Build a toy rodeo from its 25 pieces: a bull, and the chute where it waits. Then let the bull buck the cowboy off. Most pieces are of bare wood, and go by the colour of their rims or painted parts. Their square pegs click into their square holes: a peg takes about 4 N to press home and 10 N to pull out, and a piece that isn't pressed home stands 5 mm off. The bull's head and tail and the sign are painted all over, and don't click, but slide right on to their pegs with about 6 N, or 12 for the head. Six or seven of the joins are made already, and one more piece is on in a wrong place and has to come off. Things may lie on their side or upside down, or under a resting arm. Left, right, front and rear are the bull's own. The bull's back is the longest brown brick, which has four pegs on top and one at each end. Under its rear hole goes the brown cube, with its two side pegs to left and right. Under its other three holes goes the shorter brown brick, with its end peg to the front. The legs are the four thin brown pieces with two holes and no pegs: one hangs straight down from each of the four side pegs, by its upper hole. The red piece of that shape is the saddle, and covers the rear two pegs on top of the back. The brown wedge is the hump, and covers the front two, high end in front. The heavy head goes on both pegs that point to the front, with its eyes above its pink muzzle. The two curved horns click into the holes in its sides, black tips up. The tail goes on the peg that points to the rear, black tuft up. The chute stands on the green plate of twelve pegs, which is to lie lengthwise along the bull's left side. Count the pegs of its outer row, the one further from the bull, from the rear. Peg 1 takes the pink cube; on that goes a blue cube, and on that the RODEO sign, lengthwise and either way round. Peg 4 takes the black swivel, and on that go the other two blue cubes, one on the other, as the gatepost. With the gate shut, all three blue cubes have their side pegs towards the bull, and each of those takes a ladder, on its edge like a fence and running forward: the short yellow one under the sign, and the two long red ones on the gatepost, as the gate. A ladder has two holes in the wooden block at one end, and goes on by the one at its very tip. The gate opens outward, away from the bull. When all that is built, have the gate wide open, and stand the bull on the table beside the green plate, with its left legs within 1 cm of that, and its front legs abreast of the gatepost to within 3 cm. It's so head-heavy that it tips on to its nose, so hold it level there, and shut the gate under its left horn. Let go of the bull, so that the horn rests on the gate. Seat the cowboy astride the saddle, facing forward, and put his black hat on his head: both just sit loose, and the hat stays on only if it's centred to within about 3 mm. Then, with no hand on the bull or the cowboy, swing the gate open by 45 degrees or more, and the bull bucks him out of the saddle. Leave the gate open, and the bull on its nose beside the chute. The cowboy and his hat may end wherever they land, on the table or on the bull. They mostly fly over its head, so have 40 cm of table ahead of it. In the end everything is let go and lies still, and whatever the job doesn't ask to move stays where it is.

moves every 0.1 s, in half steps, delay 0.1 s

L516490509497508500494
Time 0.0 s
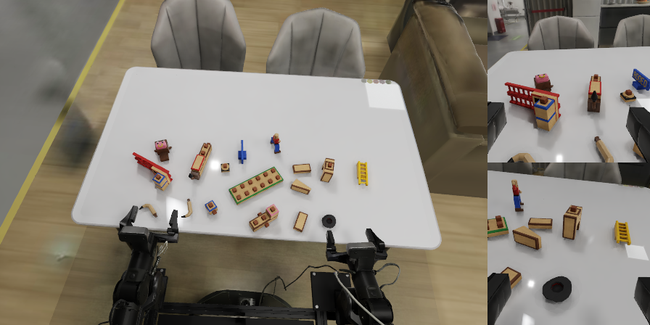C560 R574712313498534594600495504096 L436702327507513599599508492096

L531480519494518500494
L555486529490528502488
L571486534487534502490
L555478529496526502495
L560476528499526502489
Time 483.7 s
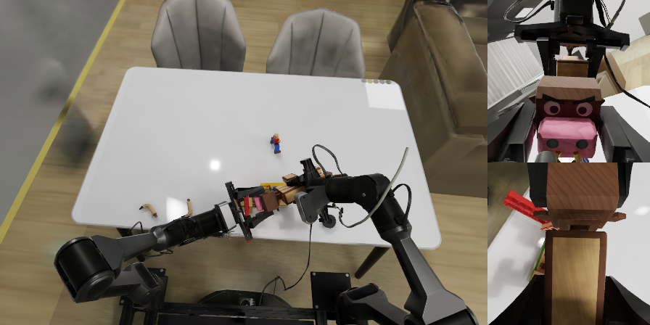C560 R531676329445577532466445576031 L516675323594485531534554423044

L508500497
L507496498
L504494501
L503496505
L502494510
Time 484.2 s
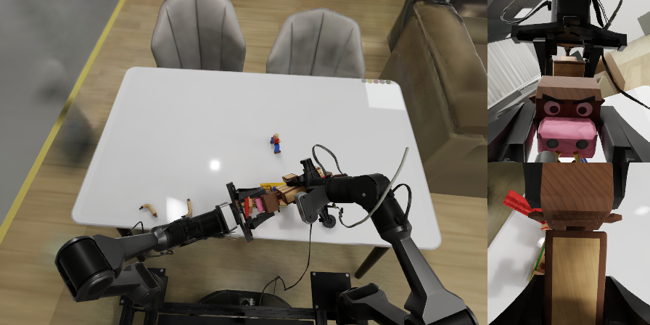C560 R531676329445577532466445576031 L516676322594485531534555423044

L502496510
L503498508
L505498507
L506500502
L507498501
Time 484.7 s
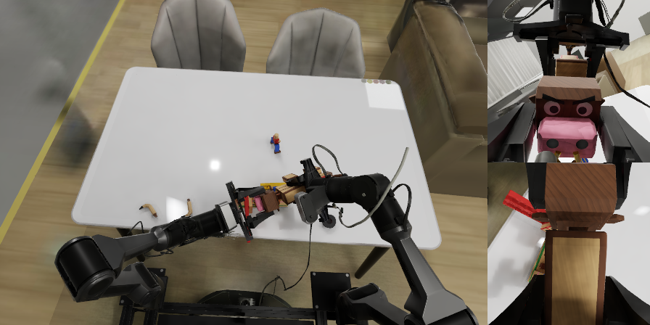C560 R531676329445577532466445576031 L516676323594485532534554423044

L510498501
L509498502
L509498502
L507498504
L506498505
L506498505
L506500505
L505500504
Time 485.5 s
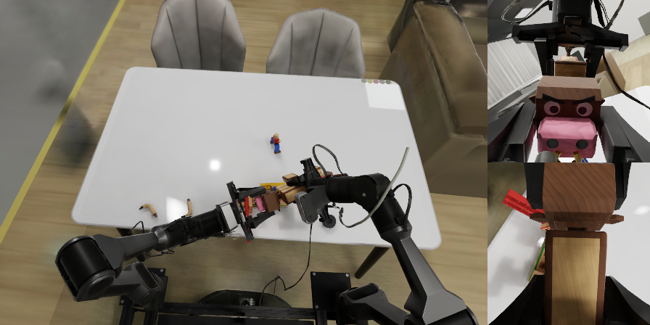C560 R531676329446577532466444576031 L517675323594485531534555424044

hold
R496500499
R496500499
hold
L493498496
L487498494
L482498493
L477498490500500497490
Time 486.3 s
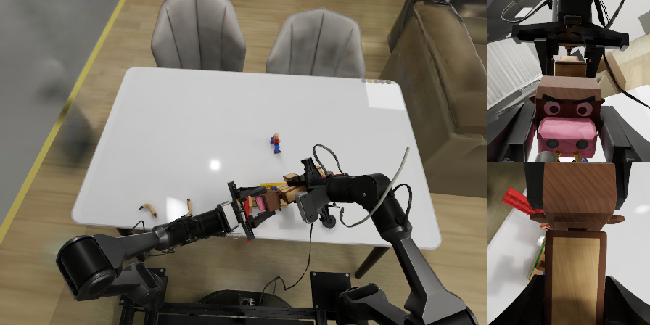C560 R532676329446577533466444576031 L517675323594485532534555424044

L478500489
L481508489499502502490
L484512488
L487510491
L489508491
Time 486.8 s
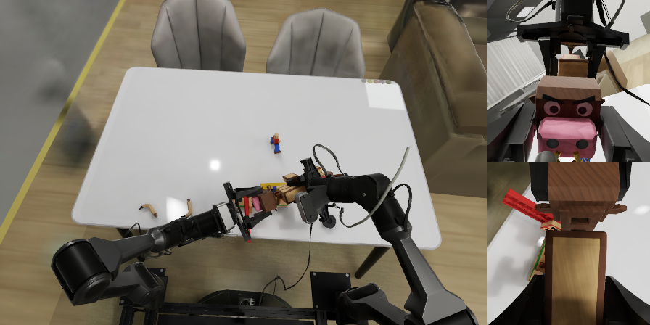C560 R531676329446577532466444576031 L514675323593485532535555424044

L492504491
L492504491
L494504492
L494504492
L495502493
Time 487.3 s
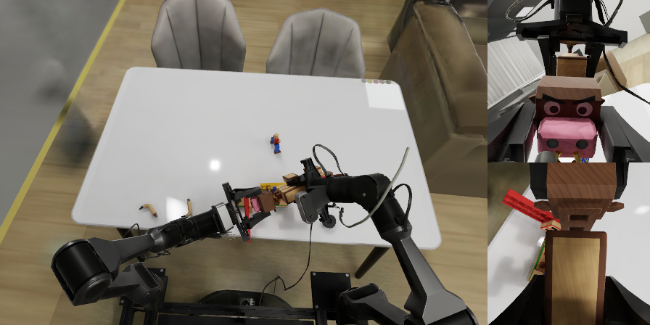C560 R531676329446577532466444576031 L514676322594486532534555424044

L497500495
L498498496
hold
hold
hold
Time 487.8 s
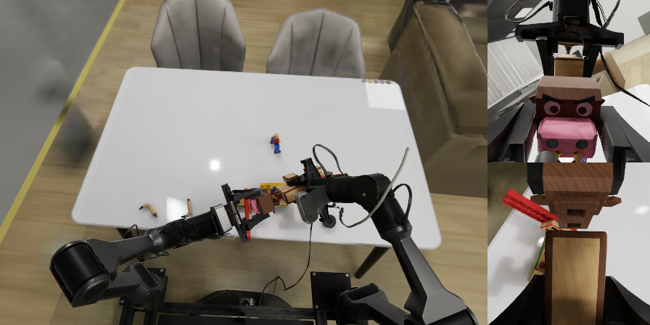C560 R531676329446577532466444576031 L513676321594485531534555424044

hold
L502498501
L504494501
L509496505
L512500508
L515498510
L515500510
L515502510
L515502510
L513504509
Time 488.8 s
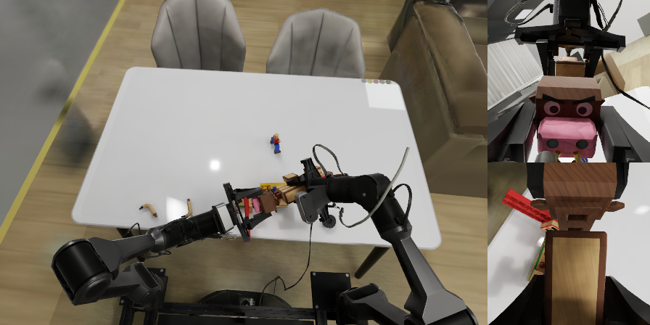C560 R531676329446577532466444576031 L514675322594485531534555423044

L512502508
L510502506
L512500505
L510500506
L509498508
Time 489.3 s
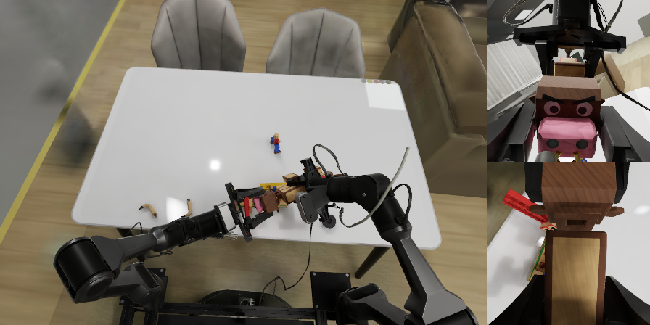C560 R531676329446577532466444576031 L515675322594484531534554423044

L506498511
L505500512
L505502512
L505506512
L506510508
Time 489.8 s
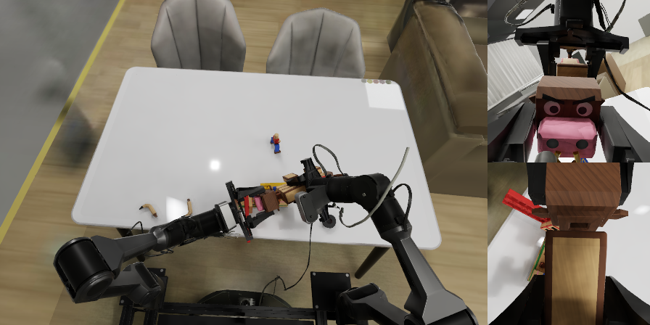C560 R531676329446577532466444576031 L516675323594485531534554423044

L509510502
L510504498
L508500497
L507496498
L504494501
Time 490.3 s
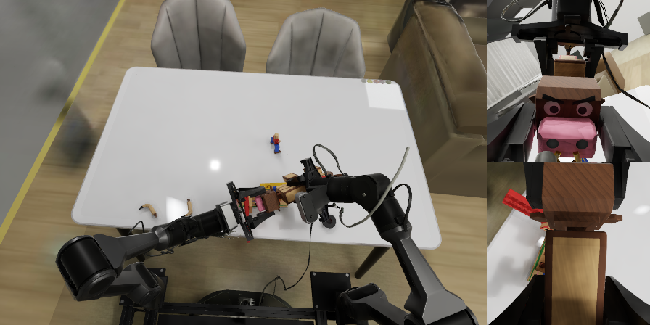C560 R531676329446577532466444576031 L516676323594485531534555423044

L503494505
L501494508
L502494510
L503496508
L503496505
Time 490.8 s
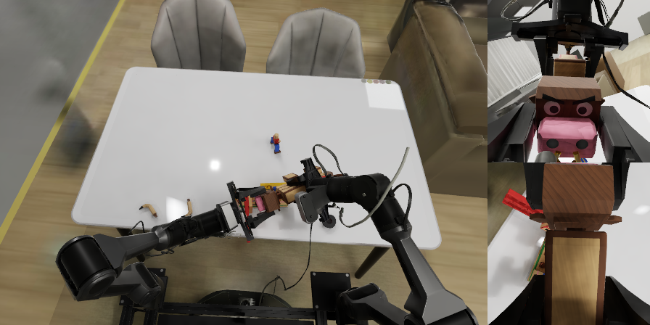C560 R531676329446577532466444576031 L516676323594486531534554423044

L506498502
L507498501
L508498499
L507498501
L506498502
L506498502
L505498504
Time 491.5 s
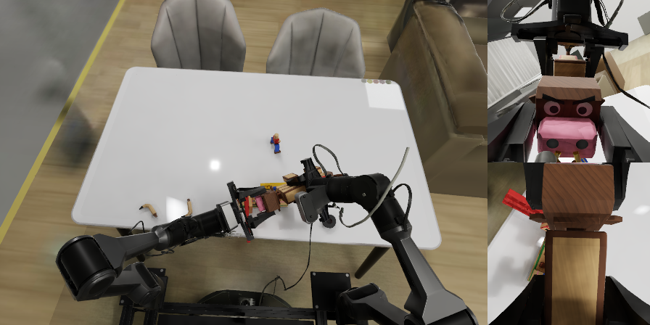C560 R531676329446577532466444576031 L516676323594486531534554423044

L505498504
L505498504
L504498501
hold
hold
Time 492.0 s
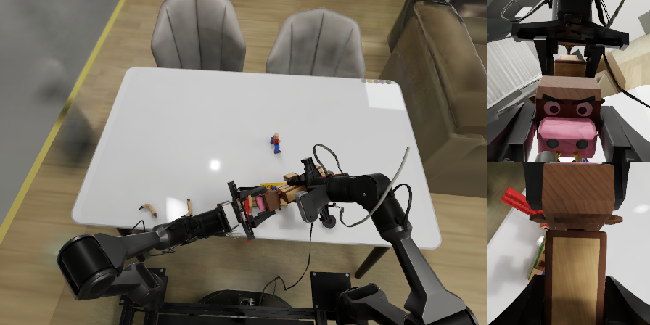C560 R532676329446577533467444576031 L517676323594486532534555424044

hold
R498500496
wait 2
L493498496
L487496494
L482496493
L479496490
L480502493500502497490
L480510496
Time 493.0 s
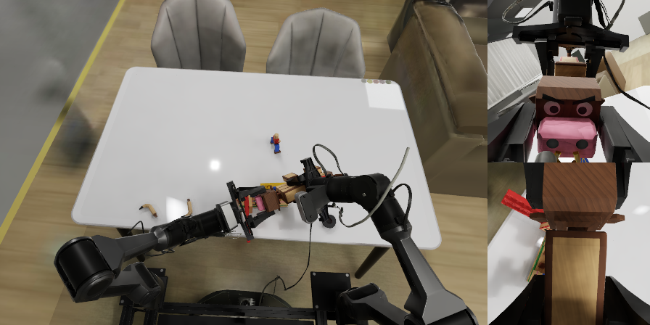C560 R531676329445577533467444576031 L516675323594485531534555424044

R504502501 L483516498501502498490
R504502501 L486518498
R504502501 L489518498
L491516498
L491518498
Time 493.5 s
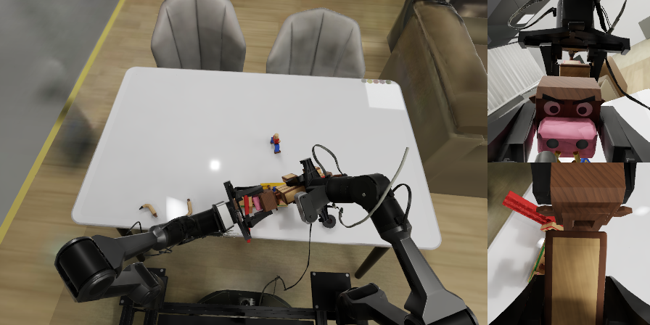C560 R531676329445577532466445576031 L515674323594482530535555424044

L491518498
L491518498
L494514498
L497508497
hold
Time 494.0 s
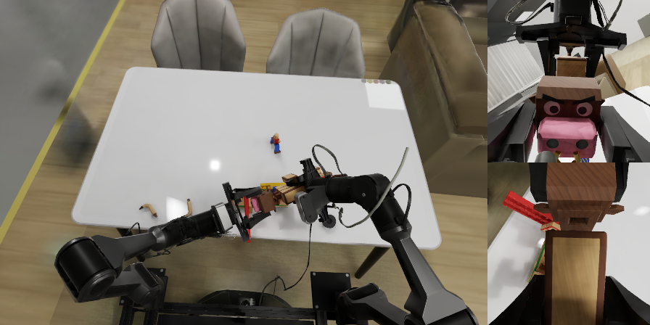C560 R531676329445577532466445576031 L514676322594484530534555424044

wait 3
L503496500
L507494498497498503490
L508494499
L510494503
L510488506
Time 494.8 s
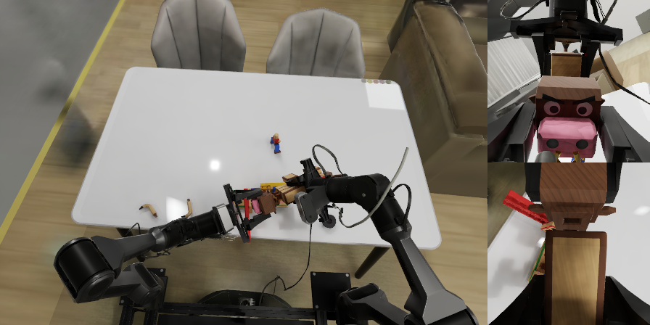C560 R531676329445577532466444576031 L514677322594487531533555423044

L510486506
L509490505
L509494505
L509494505
L510492503
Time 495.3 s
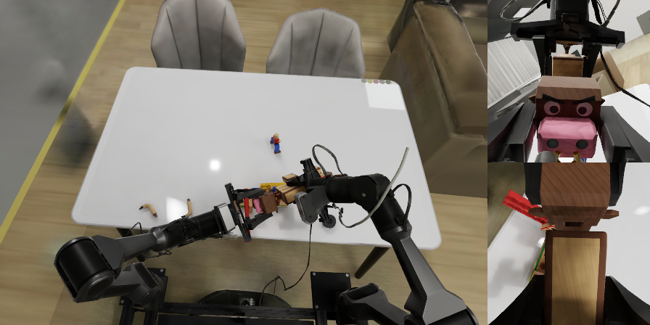C560 R531676329445577532466444576031 L515676322594486531533555423044

L507490504
L506490505
L503490508
L502488510
L502492510
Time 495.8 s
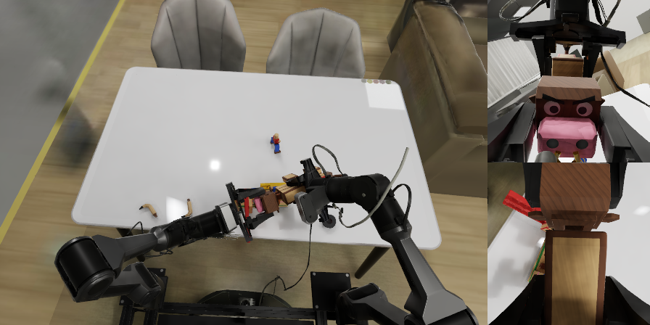C560 R531676329445577532466444576031 L516676322594486531533555423044

L502496510
L506500505
L507500501
L507494498
L505490494
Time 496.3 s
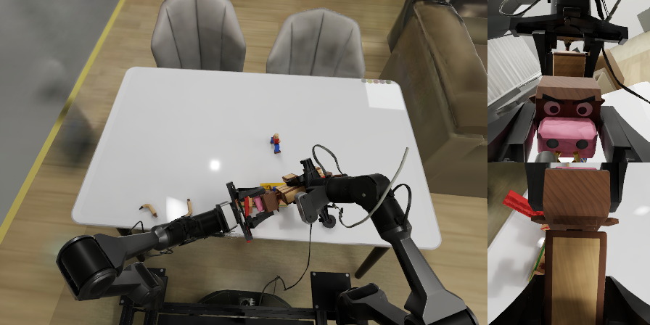C560 R531676329445577532466444576031 L516677323594487531533555423044

L504486495
L503484500
L500484503
L499484507
L499486507
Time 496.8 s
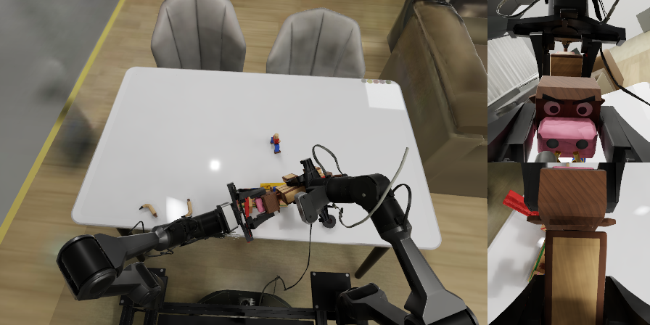C560 R531676329445577532466444576031 L516677323594487531533555423044

L500486506
L503488503
L504490501
L506488500
L506488500
L506488500
L506488500
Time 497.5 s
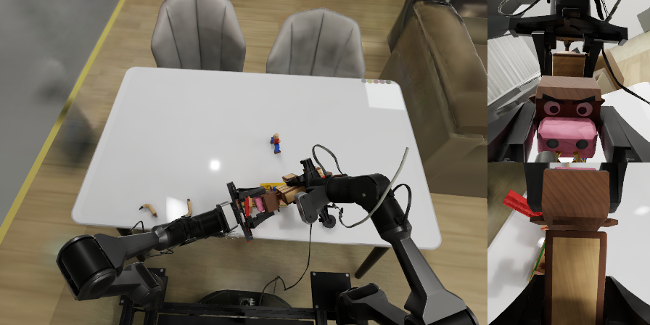C560 R531676329445577532466444576031 L516677323594487531533555423044

L504488501
L504488501
L503488503
L503490503
L503494503
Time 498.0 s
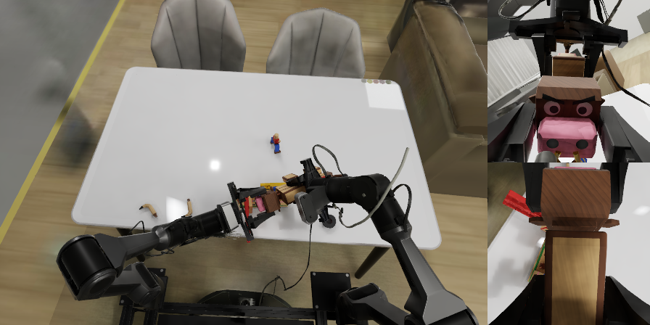C560 R531676329445577532466444576031 L517676323594487531533555423044

L502494501
L500494500
L501494498
L501496498
L501496498
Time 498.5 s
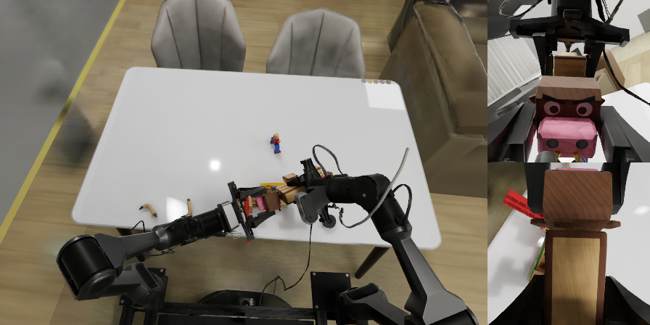C560 R531676329445577532466444576031 L517676323594487532534555423044

L500496500
L500496500
L500496500
L500496500
L500496500
L500496500
L493500499
L484504497
L485504495
L488504495
L491506495
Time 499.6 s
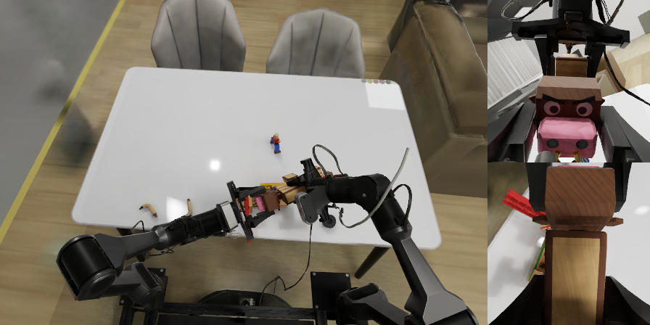C560 R531676329445577533466444576031 L516676323594486531534555424044

L491508495
L494508498
L496508499
L498510499
L501512498
